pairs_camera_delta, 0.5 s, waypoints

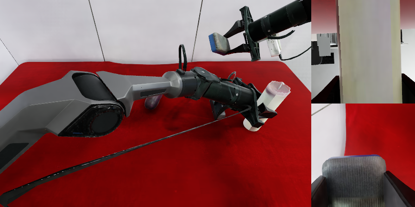R 244 -199 566, -57 15 81, 20 98 -4, 47. L 307 10 469, 93 26 26, 2 -74 67, 48. Camera 441, 0 -68 -74

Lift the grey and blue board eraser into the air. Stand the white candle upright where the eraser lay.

R: position x=+0 y=+0 z=+0 rotation rx=-0.1 ry=+0.1 rz=-0.1 grip=-44 | L: position x=+2 y=+6 z=-2 rotation rx=-0.8 ry=+0.6 rz=+1.5 grip=-43
